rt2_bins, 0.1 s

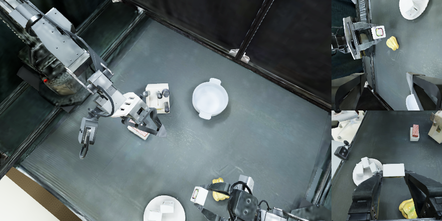R -78 -117 134, -19 84 -50, 98 18 -7, 36. L -22 55 228, -6 -79 -60, 4 60 -80, 59. Camera -111 -33 706, 29 19 -94, 56 -83 0

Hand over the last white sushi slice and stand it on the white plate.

0 112 126 120 105 125 135 158 124 141 132 128 128 124 29
